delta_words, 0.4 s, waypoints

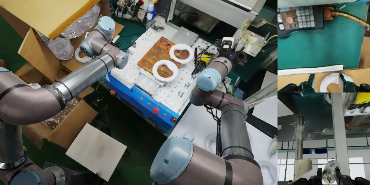R 453 626 501, 67 25 70, -72 0 69, 28. L -229 860 664, -28 93 24, -66 -1 -75, 49. Camera 994, 0 91 41, 100 0 0

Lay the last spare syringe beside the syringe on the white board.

R right 1 down 29 near 159 tipnear 9 cw 1 tipleft 4 close 28 L close 1
